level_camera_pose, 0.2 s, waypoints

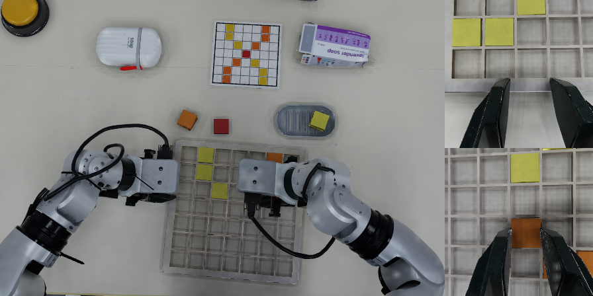R 41 843 82, -52 85 -4, 8 9 99, 25. L -101 846 95, 59 80 -6, -9 0 -100, 34. Camera 864, -2 98 18, 100 2 0
R510711271448585496508509599025 L475712274559580494491500400034

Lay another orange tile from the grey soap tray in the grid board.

R510711271448585496508510599014 L474713273558581494491499400034
